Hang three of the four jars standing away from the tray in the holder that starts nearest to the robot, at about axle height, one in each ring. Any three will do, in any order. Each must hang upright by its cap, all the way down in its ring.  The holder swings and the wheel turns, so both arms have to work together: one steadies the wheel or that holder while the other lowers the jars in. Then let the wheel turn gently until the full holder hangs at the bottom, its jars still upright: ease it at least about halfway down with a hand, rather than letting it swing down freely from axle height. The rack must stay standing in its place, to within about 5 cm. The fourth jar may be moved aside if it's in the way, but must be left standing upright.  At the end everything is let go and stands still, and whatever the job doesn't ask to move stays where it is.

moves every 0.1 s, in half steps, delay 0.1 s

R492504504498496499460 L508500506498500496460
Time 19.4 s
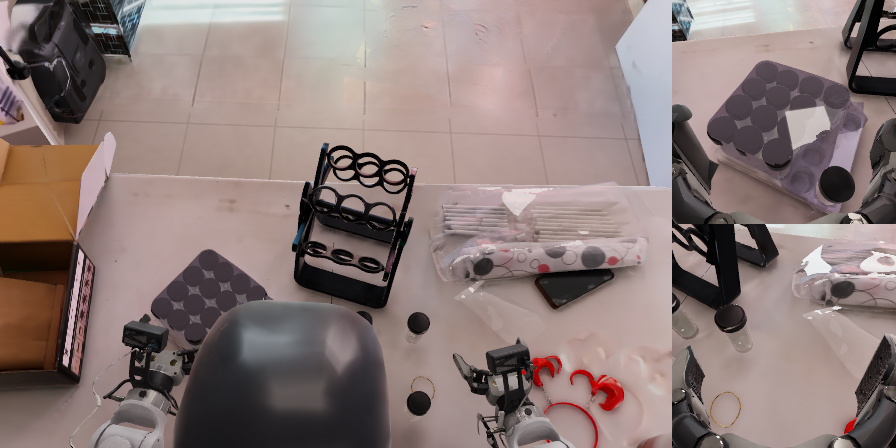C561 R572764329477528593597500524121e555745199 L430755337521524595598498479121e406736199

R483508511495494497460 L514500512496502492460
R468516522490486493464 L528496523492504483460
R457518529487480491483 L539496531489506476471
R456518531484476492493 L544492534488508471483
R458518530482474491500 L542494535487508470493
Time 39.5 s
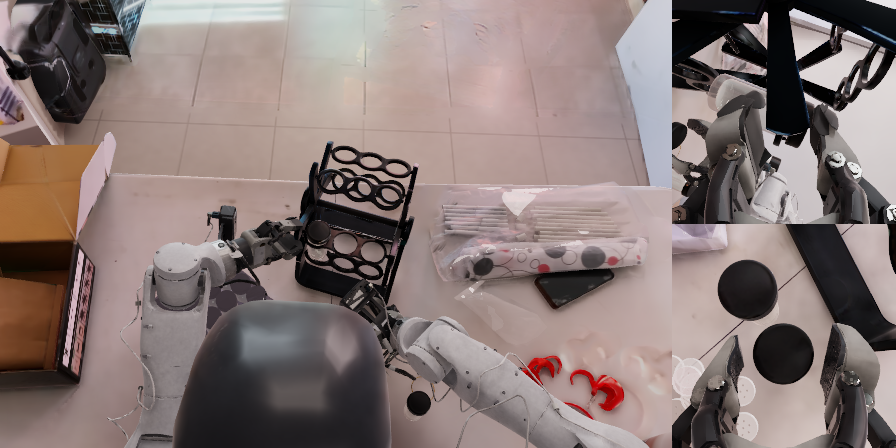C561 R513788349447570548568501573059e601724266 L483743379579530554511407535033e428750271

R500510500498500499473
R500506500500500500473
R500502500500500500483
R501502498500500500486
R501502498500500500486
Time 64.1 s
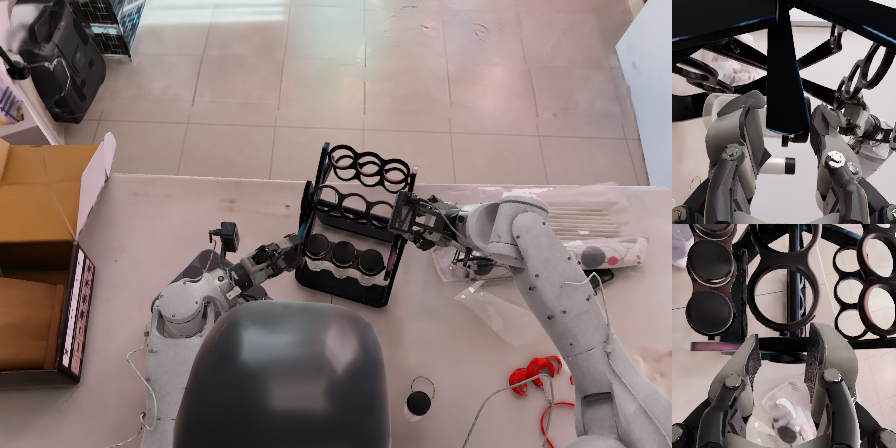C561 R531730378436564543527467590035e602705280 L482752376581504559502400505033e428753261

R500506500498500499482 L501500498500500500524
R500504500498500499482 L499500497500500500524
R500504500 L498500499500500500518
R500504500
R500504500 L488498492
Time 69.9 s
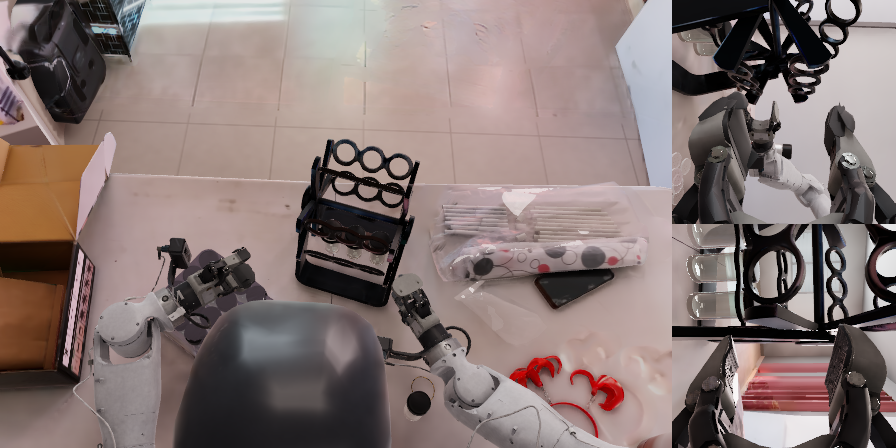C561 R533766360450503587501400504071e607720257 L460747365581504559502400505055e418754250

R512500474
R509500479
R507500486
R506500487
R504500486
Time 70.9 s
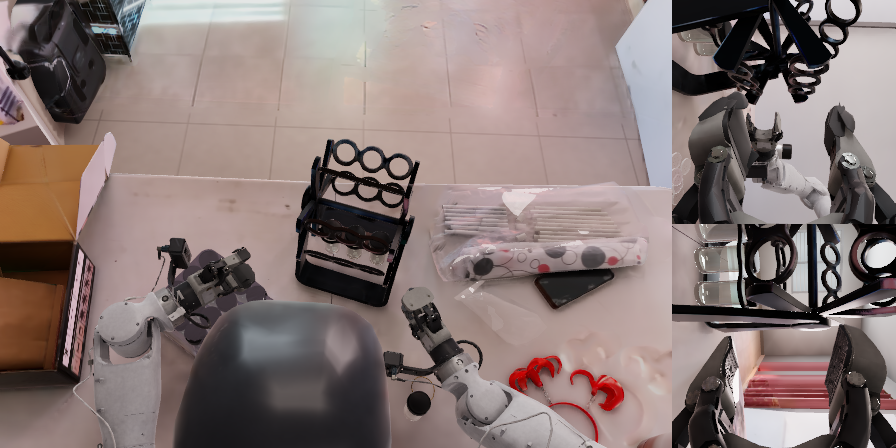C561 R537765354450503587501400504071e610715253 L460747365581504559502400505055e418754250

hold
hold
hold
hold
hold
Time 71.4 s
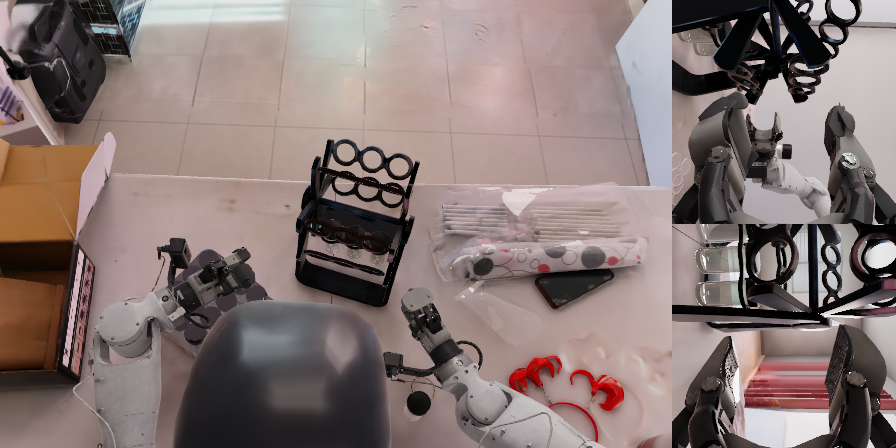C561 R537765354450503587501400504071e610715253 L460747365581504559502400505055e418754250

hold
hold
hold
hold
hold
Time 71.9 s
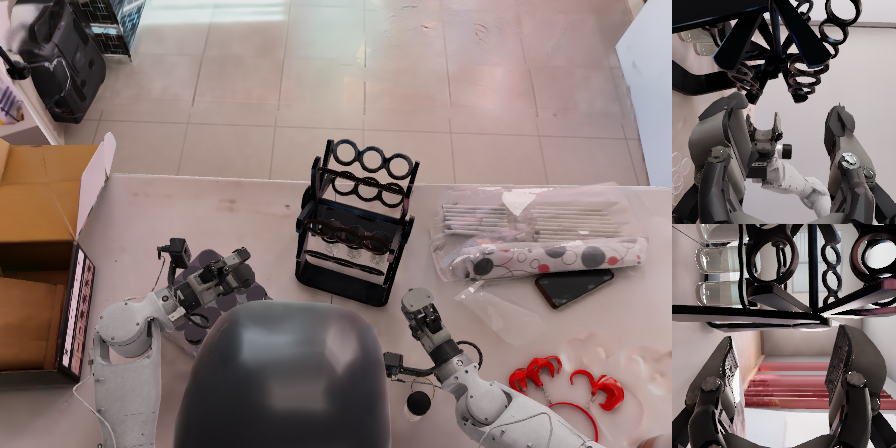C561 R537765354450503587501400504071e610715253 L460747365581504559502400505055e418754250

hold
hold
hold
hold
hold
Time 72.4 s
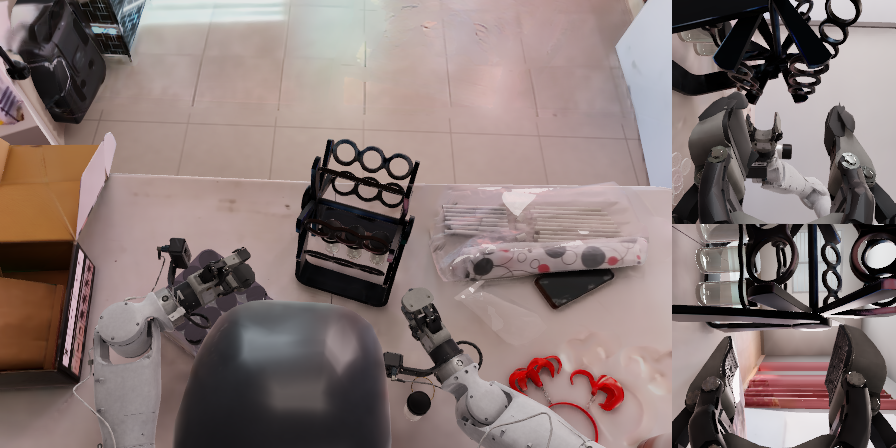C561 R537765354450503587501400504071e610715253 L460747365581504559502400505055e418754250

done
